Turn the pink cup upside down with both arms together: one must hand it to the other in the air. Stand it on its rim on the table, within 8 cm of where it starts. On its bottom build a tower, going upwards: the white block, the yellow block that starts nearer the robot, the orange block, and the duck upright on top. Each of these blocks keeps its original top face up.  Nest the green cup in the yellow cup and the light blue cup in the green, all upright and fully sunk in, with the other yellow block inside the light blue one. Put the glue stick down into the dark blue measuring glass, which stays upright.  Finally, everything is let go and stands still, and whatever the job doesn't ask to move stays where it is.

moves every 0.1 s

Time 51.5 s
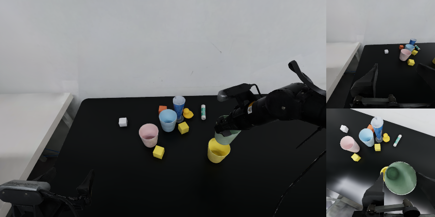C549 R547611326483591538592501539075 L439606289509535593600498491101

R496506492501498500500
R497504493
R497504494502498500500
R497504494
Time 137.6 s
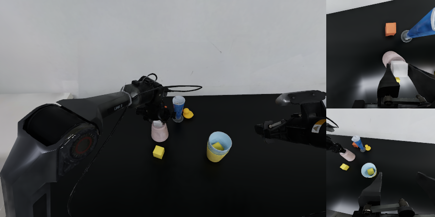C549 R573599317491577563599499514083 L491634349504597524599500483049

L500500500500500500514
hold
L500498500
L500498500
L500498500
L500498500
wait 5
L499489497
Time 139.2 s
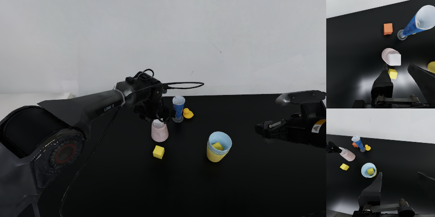C549 R573599317491577563599499514083 L491626345506596526598499481056

L498499454498509501500
L498507459499508501500
L498514464500508500500
L498516467500508500500
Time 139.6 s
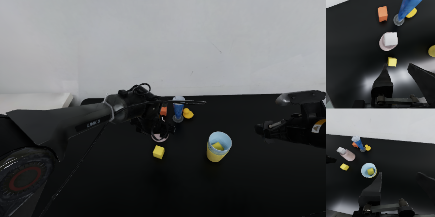C549 R573599317491577563599499514083 L490626330506597523596500472056

L497517471501507500500
L499511482501505499500
L501513492501503499507
L502516499501502499507
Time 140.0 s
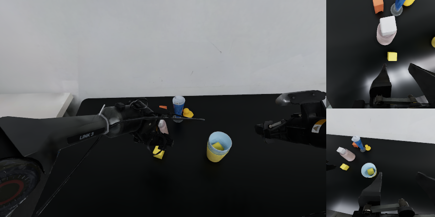C549 R573599317491577563599499514083 L489631322508597523594500466061

L502518500
L501520500
L501519499
L501517499
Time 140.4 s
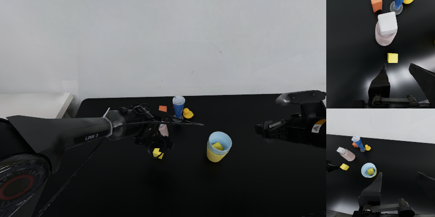C549 R573599317491577563599499514083 L489634323509597524593500465062

L501515498
L500515498
L500515498
L500513498
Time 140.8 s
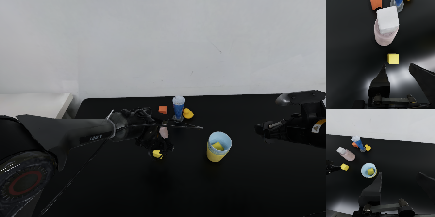C549 R573599317491577563599499514083 L489638323509597524593500464062

L500510498
L500508498
L500507498
L500507498
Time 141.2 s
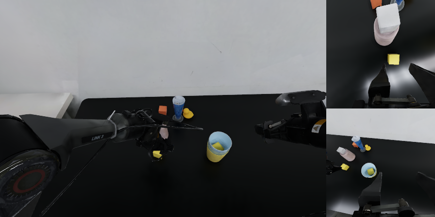C549 R573599317491577563599499514083 L489639323509597524593500464062

L500506498
L500503499
hold
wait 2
L501511503499501500500
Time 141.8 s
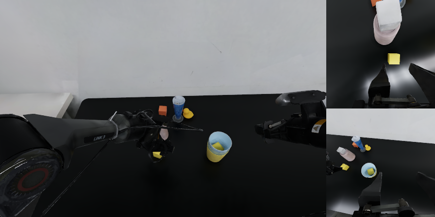C549 R573599317491577563599499514083 L489640322508597523594500465062

L502519505
L502522506
L502514506
L502510506
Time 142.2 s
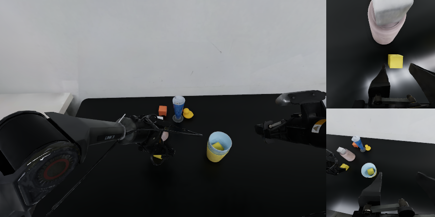C549 R573599317491577563599499514083 L490647322508597521593500464062

L501509506
L501509507
L501508507
L501507507
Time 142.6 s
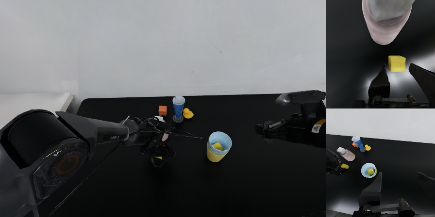C549 R573599317491577563599499514083 L491651323508597521593500463062

L501506508
L501505508
L502504508
L502500508
